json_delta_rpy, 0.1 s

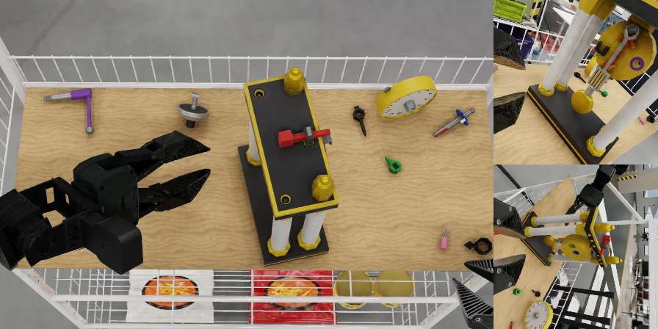R 425 -210 186, 61 72 -35, 77 -64 1, 20. L 597 92 84, 48 -76 -44, -67 1 -74, 29. Camera 238 30 1025, 35 0 -94, 1 -100 0

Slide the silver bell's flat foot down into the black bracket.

{"right": {"grip": 0.21}, "left": {"position": {"x": 1.3, "y": 1.2, "z": 0.3}, "rotation": {"roll": 3.1, "pitch": -1.7, "yaw": -1.3}}}
